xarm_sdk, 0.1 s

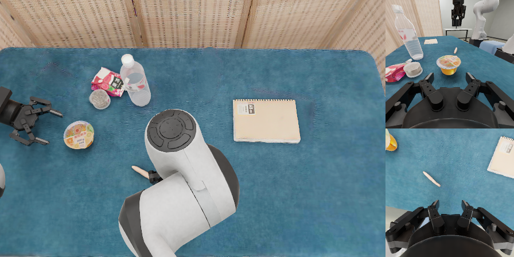R 392 38 173, 0 -1 -100, 34 -94 1, 62. L 520 455 57, -15 -92 -36, -99 16 0, 85. Camera 256 -5 858, 37 4 -93, 12 -99 0
right.set_servo_cartesian([391.6, 38.2, 172.6, 179.6, 0.2, 19.9])
right.set_gripper_position(625)
left.set_servo_cartesian([519.7, 455.1, 57.1, -179.6, -68.6, -99.7])
left.set_gripper_position(849)

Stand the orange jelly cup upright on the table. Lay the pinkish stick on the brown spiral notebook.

right.set_servo_cartesian([405.2, 78.8, 149.8, 180.0, 0.1, 33.9])
right.set_gripper_position(624)
